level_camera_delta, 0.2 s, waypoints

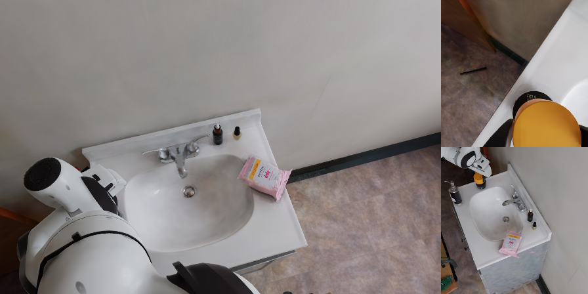R -350 805 205, -5 100 3, 65 1 76, 72. Camera 894, -1 89 46, 100 2 0

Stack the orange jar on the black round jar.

R496509503503500502460
